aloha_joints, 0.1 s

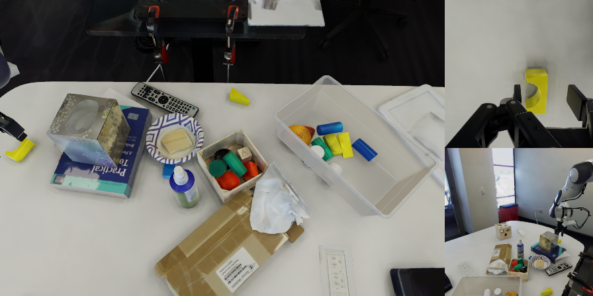R joints -30 56 -15 -97 23 150 -34, 456 -451 73, -2 0 -100, 44 90 -1, 54. Camera 810 64 687, -45 0 -89, 1 100 0
[-0.528, 0.986, -0.254, -1.687, 0.410, 2.619, -0.597, 0.62]

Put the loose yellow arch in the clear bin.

[-0.547, 1.030, -0.233, -1.619, 0.415, 2.616, -0.611, 0.61]
